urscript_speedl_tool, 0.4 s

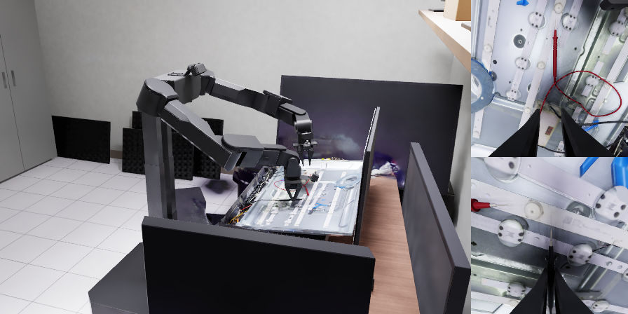R 240 783 1644, 7 100 -3, -4 -2 -100, 7. L 312 687 1796, 11 98 -18, -99 11 3, 24. Base. Camera 875, 0 34 94, 100 0 0

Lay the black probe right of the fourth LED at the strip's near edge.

speedl(in_tool([0.008, -0.002, 0.005, -0.01, 0.01, 0.01]), a=5) # right
rq_move(255) # right
speedl(in_tool([0.000, 0.000, 0.000, 0.00, 0.00, 0.00]), a=5) # left
rq_move(192) # left
set_base([0.000, 0.000, 0.000])
